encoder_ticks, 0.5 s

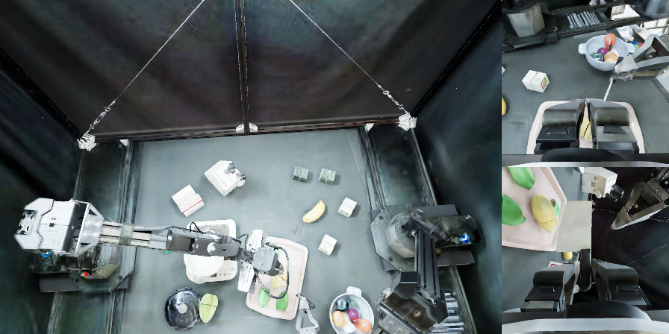R joints 48 45 -13 -53 118 38, -165 -121 118, 98 7 -19, 17 18 97, 14. L joints -4 12 21 -68 10 74, -86 -65 151, -25 -78 -57, -95 31 0, 0. Camera -175 1 1009, 42 -1 -91, -6 -100 -2
2592,2565,1895,1448,3395,2479,14,1998,2184,2282,1278,2164,2895,0

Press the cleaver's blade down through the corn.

2585,2557,1898,1445,3393,2481,0,1998,2195,2283,1257,2163,2915,0
